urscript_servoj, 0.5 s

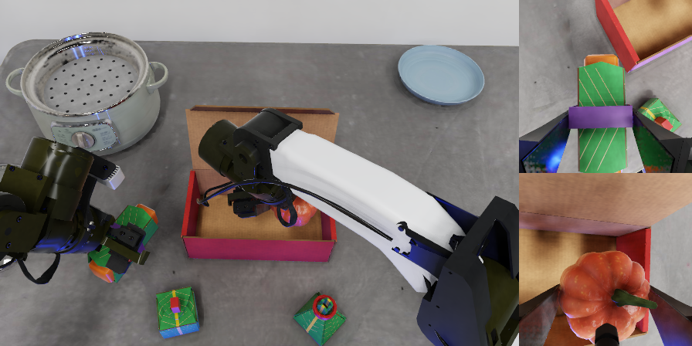R joints 45 122 111 -77 29 45, 354 -56 106, 32 -31 -89, -2 -95 33, 79. L joints -20 70 61 -55 2 8, 266 198 152, 36 -19 -91, -47 -88 0, 53. Camera 1 9 689, 57 -1 -82, -1 -100 1
servoj([0.7913, 2.1303, 1.9453, -1.3497, 0.4987, 0.7911]) # right
rq_move(26) # right
servoj([-0.3432, 1.2206, 1.0658, -0.9682, 0.0409, 0.1457]) # left
rq_move(102) # left

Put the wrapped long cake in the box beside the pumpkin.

servoj([0.7697, 2.1042, 1.6705, -1.0593, 0.4933, 0.7649]) # right
rq_move(143) # right
servoj([-0.3412, 1.2124, 1.0688, -0.9607, 0.0469, 0.1459]) # left
rq_move(222) # left
